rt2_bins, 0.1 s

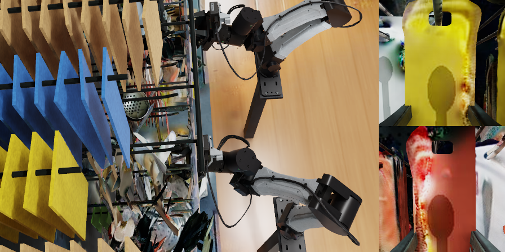R 304 -251 772, 93 0 37, 0 -100 -1, 43. L 359 147 781, 93 -1 36, 0 -100 -1, 43. Camera 327 534 1895, -2 -39 -92, -100 6 0

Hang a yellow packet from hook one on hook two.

0 128 128 128 128 128 128 255 130 128 128 128 128 128 255
